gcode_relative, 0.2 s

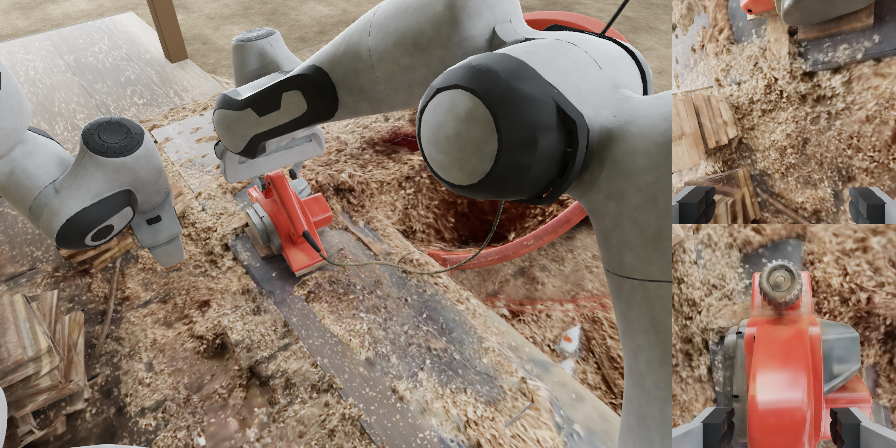R 598 134 179, 0 0 -100, 42 -91 0, 55. L 495 349 170, 35 20 -91, -80 -45 -40, 78. Camera -60 25 725, 69 0 -72, -4 -100 -3

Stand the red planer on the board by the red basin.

T1 G91 G1 X0.0 Y0.0 Z0.0 A0.0 B0.0 C0.0 S13.0
T2 G91 G1 X-0.2 Y0.1 Z0.4 A0.0 B0.0 C0.0 S78.0
